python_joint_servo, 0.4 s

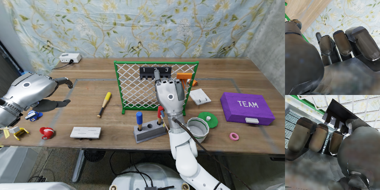R joints -69 -18 -38 -102 -97 -39 -50, 471 -26 271, 99 9 -6, -7 11 -99, 2, tips -45 -154 230, -46 -164 230, -22 -139 139, -2 -145 134, 13 -153 126. L joints 116 37 -41 -137 55 -18 16, 384 300 260, 60 -11 -80, 79 -10 61, 38, tips -54 147 218, -55 197 220, -21 151 135, -3 156 125, 14 163 110. Camera 24 20 630, 69 2 -73, 1 -100 -2
right.servo_j([-1.203, -0.321, -0.667, -1.780, -1.687, -0.688, -0.879])
right.gripper.move(0.002)
right.move_thumb(-0.045, -0.154, 0.230)
right.move_index(-0.046, -0.164, 0.230)
right.move_middle(-0.022, -0.139, 0.139)
right.move_ring(-0.002, -0.145, 0.134)
right.move_little(0.013, -0.153, 0.126)
left.servo_j([2.023, 0.646, -0.719, -2.385, 0.962, -0.310, 0.275])
left.gripper.move(0.038)
left.move_thumb(-0.054, 0.147, 0.218)
left.move_index(-0.055, 0.197, 0.220)
left.move_middle(-0.021, 0.151, 0.135)
left.move_ring(-0.003, 0.156, 0.125)
left.move_little(0.014, 0.163, 0.110)

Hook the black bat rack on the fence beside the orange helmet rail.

right.servo_j([-1.160, -0.305, -0.657, -1.733, -1.663, -0.670, -0.893])
right.gripper.move(0.000)
right.move_thumb(-0.045, -0.153, 0.230)
right.move_index(-0.046, -0.165, 0.230)
left.gripper.move(0.040)
left.move_index(-0.055, 0.196, 0.219)
